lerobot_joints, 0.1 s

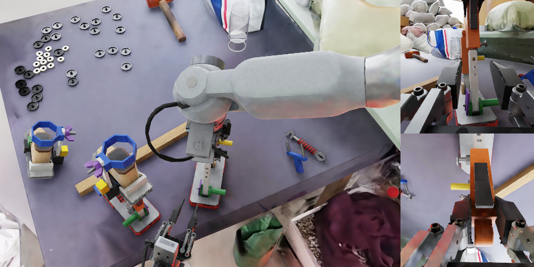R joints 43 58 -89 90 -6 -3 -70, 566 -183 218, 26 -18 -95, 57 82 0, 23. L joints 43 -60 42 -83 -25 -37 -14, 465 -84 140, 68 -71 16, -72 -69 -1, 33. Camera 107 52 1030, 50 -23 -84, -42 -91 0
{"right_j1.pos": 43.1, "right_j2.pos": 57.9, "right_j3.pos": -89.2, "right_j4.pos": 89.9, "right_j5.pos": -6.1, "right_j6.pos": -3.2, "right_j7.pos": -70.1, "right_grip.pos": 23, "left_j1.pos": 43.0, "left_j2.pos": -59.7, "left_j3.pos": 41.9, "left_j4.pos": -83.3, "left_j5.pos": -24.7, "left_j6.pos": -37.2, "left_j7.pos": -14.1, "left_grip.pos": 34}

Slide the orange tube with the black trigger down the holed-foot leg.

{"right_j1.pos": 42.5, "right_j2.pos": 58.2, "right_j3.pos": -89.3, "right_j4.pos": 90.0, "right_j5.pos": -6.4, "right_j6.pos": -3.7, "right_j7.pos": -69.8, "right_grip.pos": 10, "left_j1.pos": 43.0, "left_j2.pos": -59.7, "left_j3.pos": 41.9, "left_j4.pos": -83.3, "left_j5.pos": -24.7, "left_j6.pos": -37.2, "left_j7.pos": -14.1, "left_grip.pos": 34}
